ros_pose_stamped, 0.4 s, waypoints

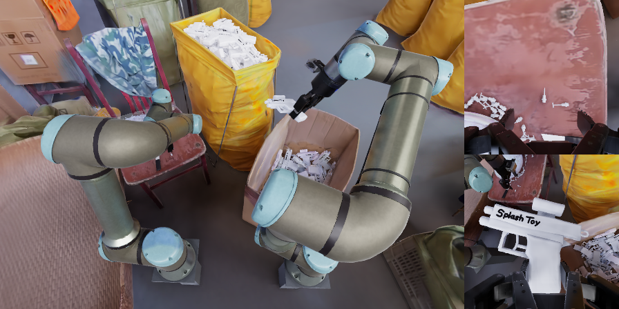R 411 -187 806, -4 44 -90, 65 -68 -36, 47. L 525 373 451, -6 13 -99, -91 -42 0, 87. Camera -189 7 1419, 57 3 -82, 4 -100 -2
right_pose: {position: {x: 0.4115, y: -0.1874, z: 0.8055}, orientation: {x: -0.913, y: -0.339, z: -0.060, w: 0.217}}
right_gripper: {position: 0.0470}
left_pose: {position: {x: 0.5248, y: 0.3726, z: 0.4509}, orientation: {x: -0.840, y: 0.537, z: 0.061, w: 0.038}}
left_gripper: {position: 0.0874}

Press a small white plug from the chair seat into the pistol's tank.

right_pose: {position: {x: 0.4115, y: -0.1874, z: 0.8056}, orientation: {x: -0.913, y: -0.339, z: -0.060, w: 0.217}}
right_gripper: {position: 0.0075}
left_pose: {position: {x: 0.5266, y: 0.3729, z: 0.4248}, orientation: {x: -0.838, y: 0.541, z: 0.059, w: 0.039}}
left_gripper: {position: 0.0150}
